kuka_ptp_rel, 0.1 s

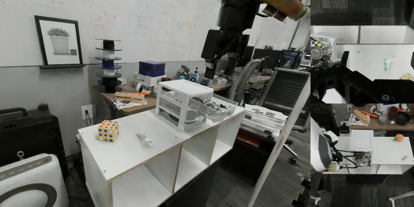R joints 6 -12 14 -128 0 119 19, 467 169 287, 4 -1 -100, 0 100 -1, 88. Camera 271 538 365, 70 -59 -39, -62 -78 8

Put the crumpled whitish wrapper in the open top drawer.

PTP_REL {A1 -0.14, A2 0.53, A3 0.18, A4 0.05, A5 -1.01, A6 0.83, A7 0.41}
